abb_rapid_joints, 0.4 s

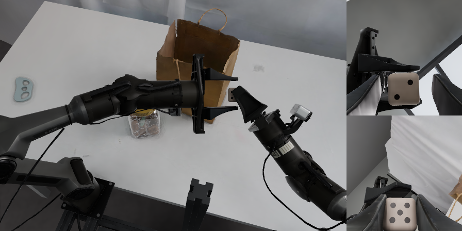R joints 24 63 -24 -16 -53 71, 218 -44 373, 55 77 32, 60 -9 -80, 29. L joints -37 66 -52 -86 20 -55, 213 -22 368, 41 -89 -18, 77 24 58, 54. Camera -179 -7 909, 49 14 -86, 28 -96 1
T_ROB_R: MoveAbsJ [24.0,63.2,-24.3,-16.0,-53.3,71.1], vmax, fine, tool0;
T_ROB_R: g_MoveTo 29.0;
T_ROB_L: MoveAbsJ [-37.2,66.3,-52.0,-85.6,20.4,-54.8], vmax, fine, tool0;
T_ROB_L: g_MoveTo 54.2;

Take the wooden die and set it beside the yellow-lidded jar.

T_ROB_R: MoveAbsJ [24.1,63.2,-24.3,-15.7,-53.3,70.8], vmax, fine, tool0;
T_ROB_R: g_MoveTo 0.0;
T_ROB_L: MoveAbsJ [-30.1,56.9,-48.3,-74.3,28.3,-66.8], vmax, fine, tool0;
T_ROB_L: g_MoveTo 54.9;
